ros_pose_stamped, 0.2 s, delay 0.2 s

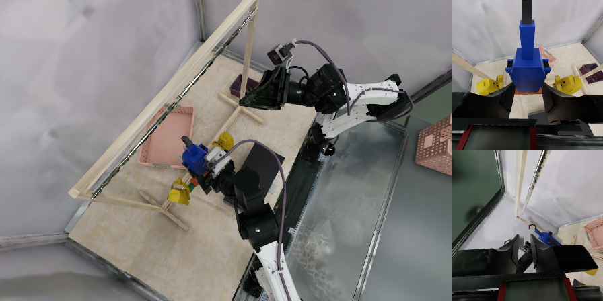R 294 -73 514, 82 46 34, 48 -23 -85, 27. L 338 99 357, 94 -22 -25, -24 -97 -5, 62. Camera 206 209 1007, 14 -27 -95, -89 -46 0
right_pose: {position: {x: 0.2940, y: -0.0726, z: 0.5141}, orientation: {x: -0.549, y: 0.173, z: -0.560, w: 0.595}}
right_gripper: {position: 0.0275}
left_pose: {position: {x: 0.3383, y: 0.0989, z: 0.3574}, orientation: {x: 0.784, y: -0.111, z: 0.609, w: 0.054}}
left_gripper: {position: 0.0619}

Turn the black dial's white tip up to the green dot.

right_pose: {position: {x: 0.2958, y: -0.0736, z: 0.5186}, orientation: {x: -0.543, y: 0.188, z: -0.560, w: 0.597}}
right_gripper: {position: 0.0280}
left_pose: {position: {x: 0.4165, y: 0.1039, z: 0.3869}, orientation: {x: 0.757, y: -0.047, z: 0.651, w: 0.041}}
left_gripper: {position: 0.0215}
